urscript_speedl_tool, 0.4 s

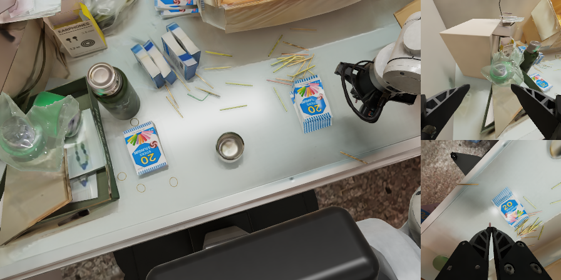R 303 773 236, 2 100 4, -91 0 41, 3. L -427 661 4, 4 59 80, 100 0 -5, 82. Camera 890, 0 98 18, 100 0 0

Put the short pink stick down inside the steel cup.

speedl(in_tool([0.005, 0.012, 0.002, 0.00, 0.00, 0.00]), a=5) # right
rq_move(252) # right
speedl(in_tool([0.000, 0.000, 0.000, 0.00, 0.00, 0.00]), a=5) # left
rq_move(0) # left
